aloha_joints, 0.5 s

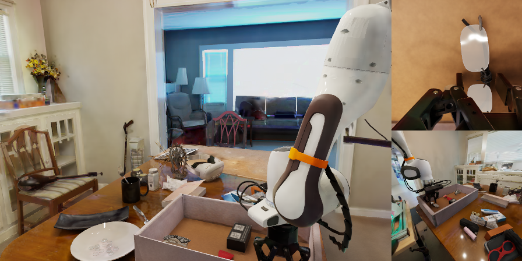R joints -15 -1 -1 -171 8 170 -120, 295 -91 30, 0 0 -100, -99 -11 0, 45. Camera 197 548 539, 47 -86 -19, -88 -48 -1
[-0.259, -0.024, -0.010, -2.986, 0.148, 2.970, -2.100, 0.52]

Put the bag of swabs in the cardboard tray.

[-0.283, -0.217, -0.009, -2.997, 0.072, 2.785, -2.045, 0.51]
